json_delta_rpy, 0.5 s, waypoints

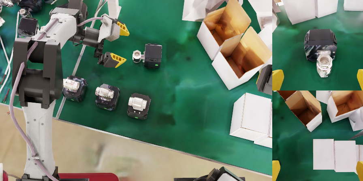R 224 -354 296, 51 -12 -85, -28 -96 -3, 94. L 448 24 77, -9 -93 -35, -100 10 -1, 93. Camera -11 4 864, 36 -2 -93, -1 -100 2

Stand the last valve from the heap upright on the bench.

{"right": {"position": {"x": -6.5, "y": -53.9, "z": 32.3}, "rotation": {"roll": -2.1, "pitch": 2.3, "yaw": -13.2}}, "left": {"rotation": {"roll": 0.0, "pitch": 0.2, "yaw": 0.1}, "grip": 1.00}}
